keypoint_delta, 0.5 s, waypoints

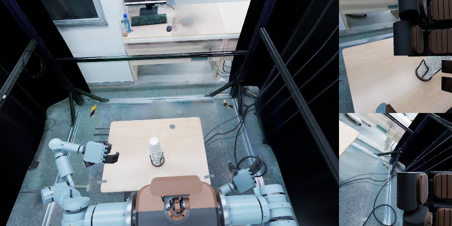R 400 1137 403, -8 63 77, -100 -2 -8, 145, tips -79 -43 124, -125 -204 91, -101 -217 86, -14 -82 62, 5 -92 53. L -407 1085 445, -7 84 54, 99 -1 14, 81, tips -76 66 113, -91 159 115, -67 170 112, -12 82 61, 8 92 53. Camera 1444, -2 82 57, 100 2 0

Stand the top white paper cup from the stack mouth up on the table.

R497500500500500500500500500t500500500 L644476596520511474513527462t500501500i500500500m500500500r500500500
